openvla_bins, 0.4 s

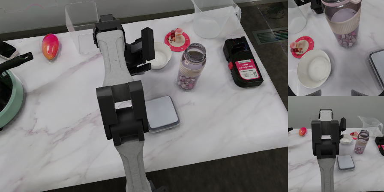R -11 -111 840, 67 13 73, 6 97 -22, 60. Camera 804, 0 -45 -89

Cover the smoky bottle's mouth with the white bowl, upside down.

129 121 142 117 157 103 205
